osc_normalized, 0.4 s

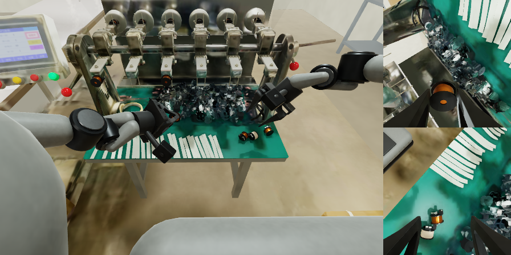R 481 -128 149, -2 57 -82, 71 58 39, 53. L 457 119 164, 63 -60 -49, -2 62 -79, 29. Base. Camera 62 61 534, 70 1 -71, 0 -100 -1

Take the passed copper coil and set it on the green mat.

[-0.031, 0.084, 0.022, 0.126, 0.176, -0.169, -0.21, 0.035, -0.138, 0.007, -0.110, 0.125, -0.154, 1.00, 0.000, 0.000, 0.000]
